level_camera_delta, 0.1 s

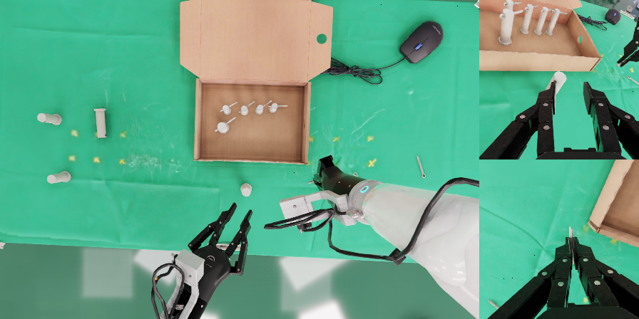R 150 798 -75, -10 99 3, -35 -6 94, 3. L -10 784 -139, 47 41 78, 87 -38 -32, 32. Camera 871, -1 100 -4, 100 1 0

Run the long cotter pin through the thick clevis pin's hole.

R481491493488547507497 L494487492489497478499
